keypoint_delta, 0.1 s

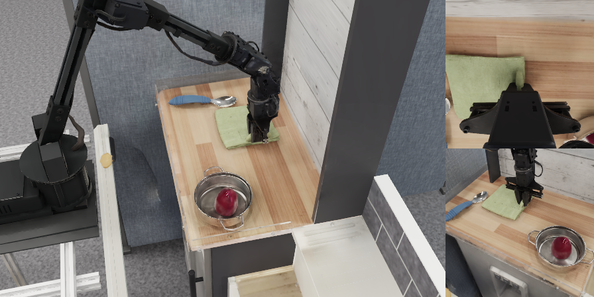R 62 682 702, 0 100 -1, 25 -1 -97, 9. Camera 702, 0 72 70, 100 0 0

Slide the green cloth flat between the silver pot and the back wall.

R514489470506501492501501509
